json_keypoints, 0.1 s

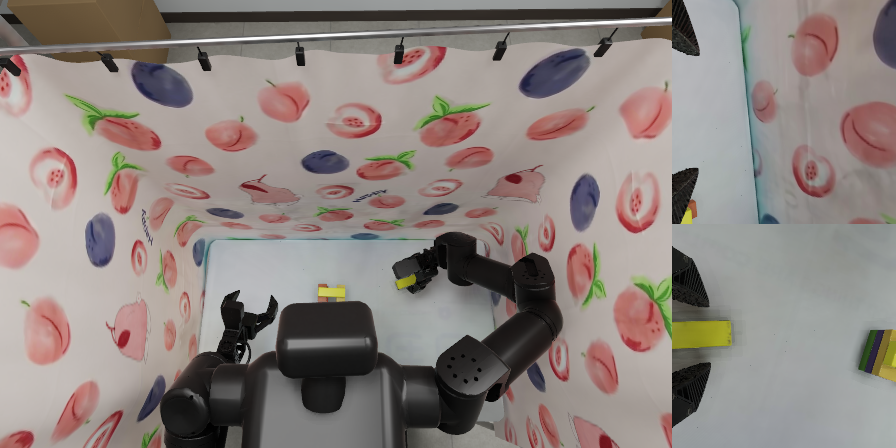R 333 -245 59, -10 28 -96, 95 32 0, 54. L 269 225 222, 80 -12 -59, -15 -99 1, 95. Camera 37 -31 1448, 34 2 -94, 0 -100 -2
{"right": {"points": [344.4, -278.6, 174.0, 298.1, -257.2, 59.3, 367.8, -233.5, 59.2]}, "left": {"points": [173.4, 240.3, 292.1, 261.2, 168.7, 222.4, 277.8, 282.1, 221.2]}}

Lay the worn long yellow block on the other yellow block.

{"right": {"points": [347.1, -286.8, 173.6, 301.1, -267.3, 58.4, 371.2, -242.9, 58.5]}}
